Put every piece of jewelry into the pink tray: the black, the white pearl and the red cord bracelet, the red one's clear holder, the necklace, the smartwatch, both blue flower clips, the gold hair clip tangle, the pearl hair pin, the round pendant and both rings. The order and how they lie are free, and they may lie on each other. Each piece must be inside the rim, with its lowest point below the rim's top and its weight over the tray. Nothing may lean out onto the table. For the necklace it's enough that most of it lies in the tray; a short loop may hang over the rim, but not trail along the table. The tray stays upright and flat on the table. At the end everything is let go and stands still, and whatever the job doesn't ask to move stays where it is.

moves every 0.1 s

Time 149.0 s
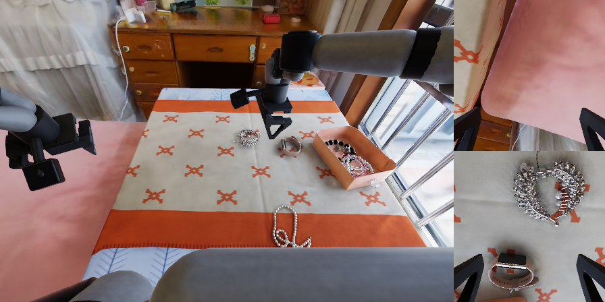C547 R530594361500600501492499600085e586520299 L415585324490597523410501456089e411556235

R480499505
R478498507500502501500
R483497502
R489498502
R491498503
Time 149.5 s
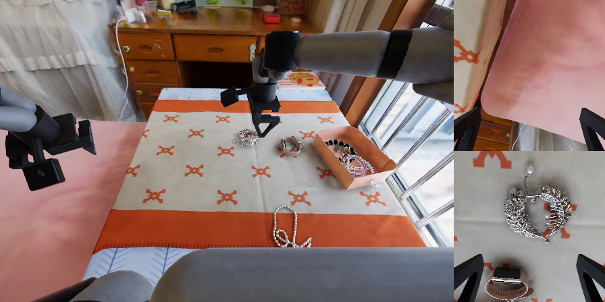C547 R524594364500600501494499600085e581522302 L415585324490597523410501456089e411556235

R489498503
R488497502499501501500
R491497502
R493497501
R493498500
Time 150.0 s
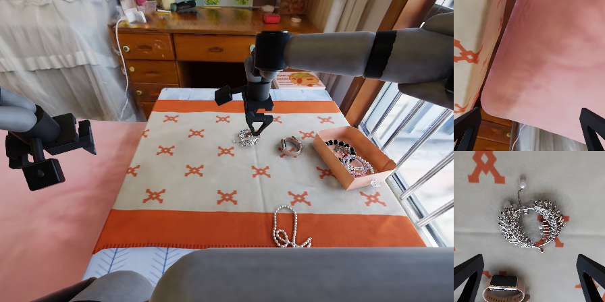C547 R520595365500600501495499600085e577523304 L415585324490597523410501456089e411556235

R493498501
R493497501
R495497500
R497497499
R498497499
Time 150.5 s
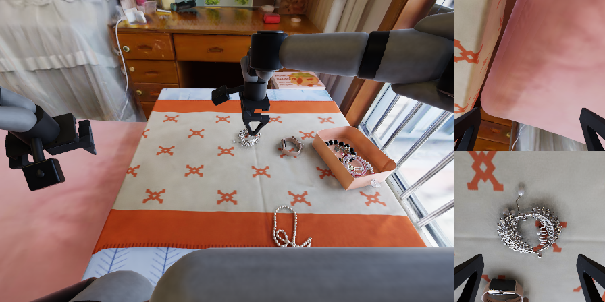C547 R518595365499600501495499600085e576523305 L415585324490597523410501456089e411556235

R499497499
R499497499
R499497499
R499497500
hold
hold
